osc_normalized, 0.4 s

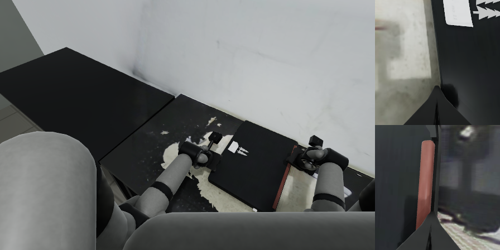R 496 -389 19, 56 -5 -83, -50 -82 -29, 0. L 496 -59 19, 33 -52 -78, -63 -74 23, 0. Base. Camera 64 60 708, 68 0 -73, 0 -100 -1

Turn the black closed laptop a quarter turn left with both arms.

[0.039, 0.082, -0.002, 0.004, -0.006, 0.068, 1.00, -0.088, -0.024, -0.011, -0.012, 0.032, 0.025, 1.00, 0.000, 0.000, -0.003]
